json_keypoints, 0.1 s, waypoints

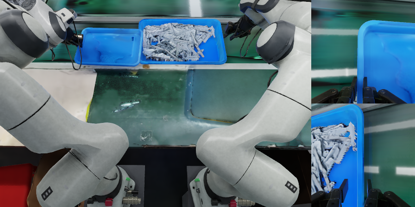R 751 -356 56, 21 38 -90, 0 -92 -39, 38. L 666 427 81, 32 -18 -93, -4 -98 17, 13. Camera -119 16 923, 47 1 -88, 1 -100 -1
{"right": {"points": [725.8, -401.7, 164.3, 750.5, -329.6, 67.2, 750.5, -382.7, 44.9]}, "left": {"points": [627.7, 448.0, 192.5, 665.5, 410.5, 83.7, 667.0, 443.0, 78.0]}}

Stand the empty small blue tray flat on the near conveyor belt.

{"right": {"points": [726.9, -401.3, 164.8, 750.8, -328.7, 67.7, 750.9, -382.6, 45.1]}, "left": {"points": [696.2, 503.7, 197.7, 732.8, 470.9, 87.7, 734.3, 490.8, 84.2]}}
